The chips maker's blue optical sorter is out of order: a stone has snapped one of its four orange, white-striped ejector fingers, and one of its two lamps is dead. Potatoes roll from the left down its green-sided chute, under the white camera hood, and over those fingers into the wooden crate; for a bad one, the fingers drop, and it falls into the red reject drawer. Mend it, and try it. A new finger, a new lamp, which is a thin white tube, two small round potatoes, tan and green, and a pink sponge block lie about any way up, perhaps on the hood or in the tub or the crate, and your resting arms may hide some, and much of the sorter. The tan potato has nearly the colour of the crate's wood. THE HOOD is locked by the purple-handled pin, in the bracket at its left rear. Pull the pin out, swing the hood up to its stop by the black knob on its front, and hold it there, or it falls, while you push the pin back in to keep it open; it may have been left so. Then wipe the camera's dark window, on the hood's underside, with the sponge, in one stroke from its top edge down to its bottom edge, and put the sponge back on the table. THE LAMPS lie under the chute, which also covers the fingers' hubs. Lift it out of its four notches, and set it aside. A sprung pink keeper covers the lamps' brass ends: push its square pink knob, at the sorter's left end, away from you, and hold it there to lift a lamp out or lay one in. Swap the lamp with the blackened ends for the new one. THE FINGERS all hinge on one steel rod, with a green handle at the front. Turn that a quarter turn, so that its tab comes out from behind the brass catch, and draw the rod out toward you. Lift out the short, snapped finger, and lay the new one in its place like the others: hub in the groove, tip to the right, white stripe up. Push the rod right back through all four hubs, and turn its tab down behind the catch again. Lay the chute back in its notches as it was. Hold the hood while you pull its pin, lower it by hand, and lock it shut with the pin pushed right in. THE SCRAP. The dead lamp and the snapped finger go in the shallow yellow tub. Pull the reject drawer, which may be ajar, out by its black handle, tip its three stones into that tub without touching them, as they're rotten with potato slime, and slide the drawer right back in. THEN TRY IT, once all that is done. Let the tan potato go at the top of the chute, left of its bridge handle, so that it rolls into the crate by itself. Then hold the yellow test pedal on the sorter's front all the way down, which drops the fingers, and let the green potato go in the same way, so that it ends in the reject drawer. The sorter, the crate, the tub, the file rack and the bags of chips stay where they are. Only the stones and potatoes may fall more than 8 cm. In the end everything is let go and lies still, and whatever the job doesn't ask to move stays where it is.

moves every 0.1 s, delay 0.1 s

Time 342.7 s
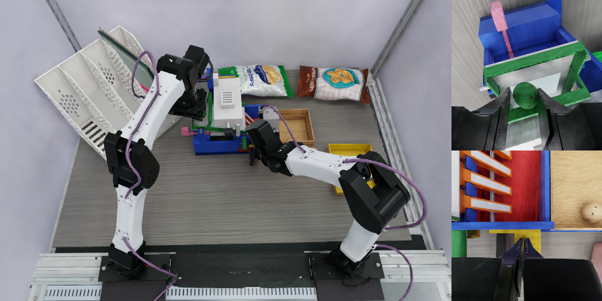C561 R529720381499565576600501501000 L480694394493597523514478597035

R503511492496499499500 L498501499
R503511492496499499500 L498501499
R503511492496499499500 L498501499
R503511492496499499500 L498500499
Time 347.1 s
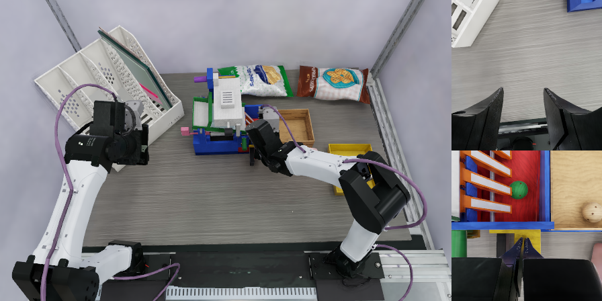C561 R529720381499565576600501501000 L440684353507583556600497491046

R503511492496499499500 L507513509498504499500
R503511492496499499500 L506512509498504499500
R503511492496499499500 L506512509498504499500
R503511492496499499500 L506512509498504499500
R503511493496499499500 L506512509498504499500
R503511493496499499500 L507512509498504499500
R503511492496499499500 L506511508499504499500
R503511492496499499500 L505507505
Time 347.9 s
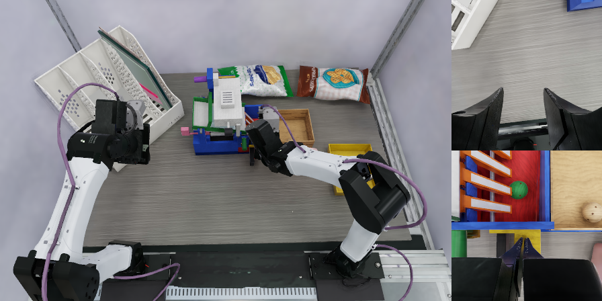C561 R529720381499565576600501501000 L440686354508584554599497490046

R503511492496499499500 L504504504
R503511492496499499500 L504502503
R503511492496499499500 L504503502
R503511492496499499500 L503503502
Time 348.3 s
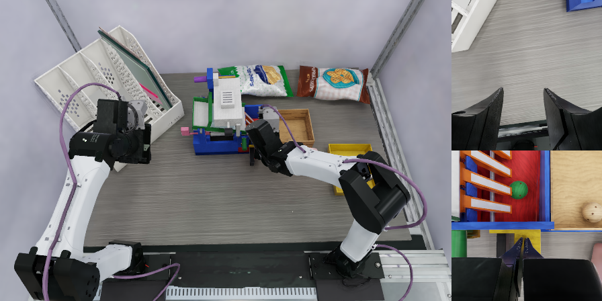C561 R529720381499565576600501501000 L441686355508584554599497489046

R503511492496499499500 L503503502
R503511492496499499500 L503503502
R503511492496499499500 L503503502
R503511493496499499500 L503503502
R503511492496499499500 L503503501
R503511492496499499500 L503503501
R503511492496499499500 L503502501
R503511493496499499500 L503501501
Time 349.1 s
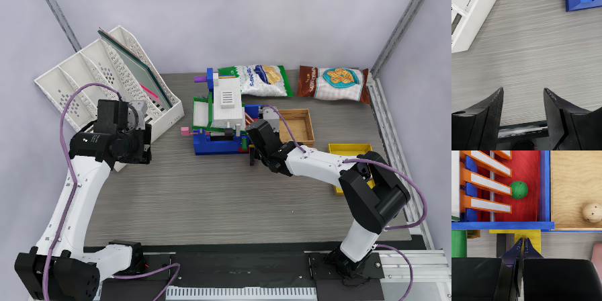C561 R529720381499565576600501501000 L441687355509584554599497488046

R503511492496499499500 L503501501
R503492496497498498500 L502501501
R503473498498497497500 L502501501
R504464498498497496500 L503501501
R504457498499497497500 L502501501
R506453498 L502501501
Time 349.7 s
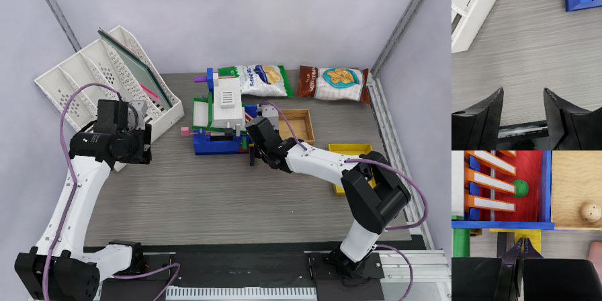C561 R529718380498568574600499504000 L441687355509584554599497488046

R506452498 L502501501
R510458486501501498500 L502501501
R514462474501503498500 L502501501
R516468471502504498500 L502501501
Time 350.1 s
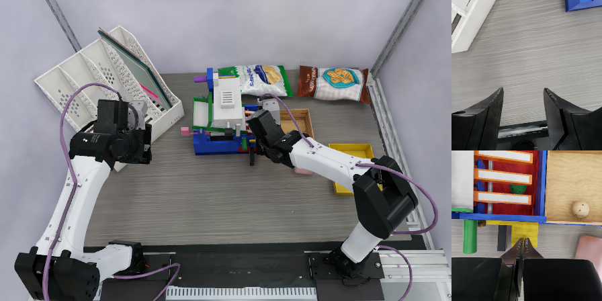C561 R531711376499571570600495506000 L441687355509583554599497488046

R530457480501501499500 L502502501
R547450489499499499500 L501502501
R557453493497498498514 L501501500
R556457492497497498511
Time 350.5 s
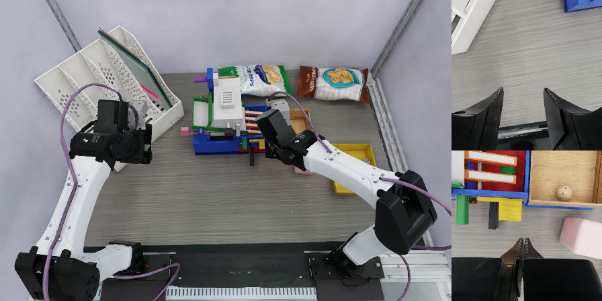C561 R539703371500574568600495506000 L441687355510583554599497488046

R545462489497495499510
R527470490499494499500
R527470488499494500516
R530469486500494500516
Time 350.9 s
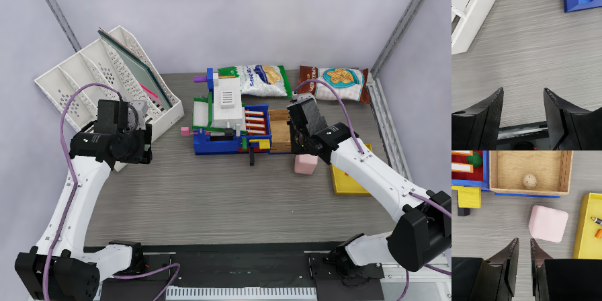C561 R554698367501579561600493508015 L441687355510583555599497488046

R536465483500494501513
R529466487502495501500
R526467483502494501515
R523470481502494501515
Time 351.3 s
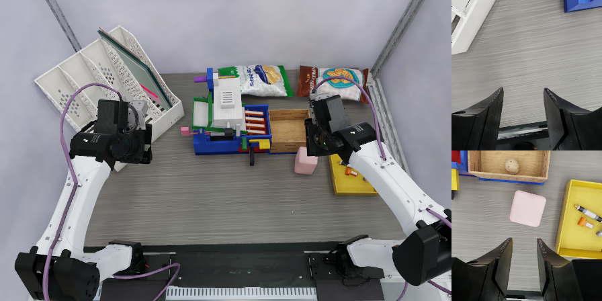C561 R564693363499582558599494510030 L441687355510583555599497488046

R524471479502494502511
R518473486504496501500
R514474487504495501508
R510477489504495501508
